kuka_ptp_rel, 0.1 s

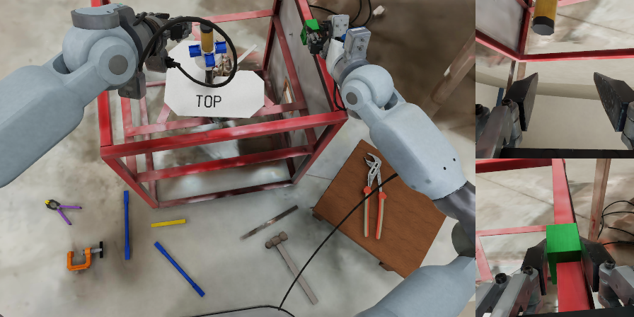R joints 22 27 -49 90 98 -27 25, 741 -343 609, 90 7 -42, 6 -100 -2, 29. L joints -65 -61 84 -85 34 -28 33, 691 -2 736, 73 -36 -58, 36 92 -12, 52. Camera 170 -26 1297, 32 -9 -94, -14 -99 5

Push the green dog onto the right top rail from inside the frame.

R: PTP_REL {A1 0.06, A2 -0.10, A3 -0.01, A4 0.04, A5 0.01, A6 -0.08, A7 -0.06}
R: GRIP(41.0)
L: GRIP(52.2)
